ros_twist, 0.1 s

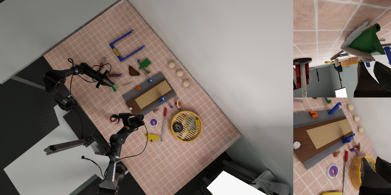R 347 -117 250, 78 10 -62, 58 -49 65, 18. L 324 214 68, 34 -75 -57, 94 27 21, 20. Camera 341 -178 1400, 9 11 -99, 78 -63 0

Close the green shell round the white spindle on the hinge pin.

right_twist: {linear: {x: 0.000, y: 0.000, z: 0.000}, angular: {x: 0.00, y: 0.00, z: 0.00}}
right_gripper: {position: 0.017}
left_twist: {linear: {x: 0.008, y: -0.021, z: -0.015}, angular: {x: 0.00, y: 0.00, z: 0.00}}
left_gripper: {position: 0.018}
